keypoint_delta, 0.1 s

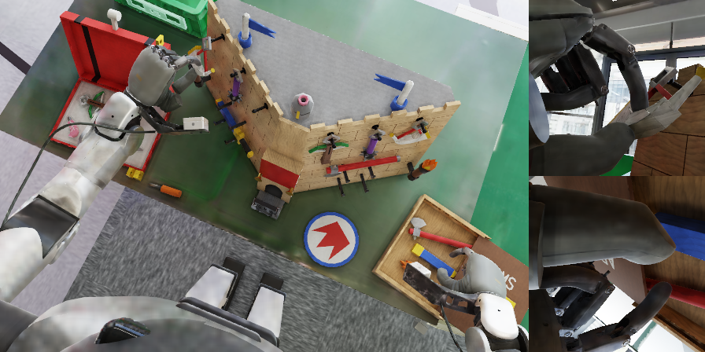R 412 924 21, -7 99 -10, 58 12 81, 36, tips 97 90 121, 81 159 120, 44 105 59, 26 112 67, 5 111 69. L -136 740 411, 62 45 64, -33 89 -30, 12, tips 46 -111 134, 37 -143 127, 12 -108 69, -7 -113 76, -29 -111 74. Camera 974, 0 97 24, 100 0 0

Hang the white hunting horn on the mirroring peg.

R500500500503501503498500496t500499500i500500500 L513502506505489504497511496t500501500i500500500
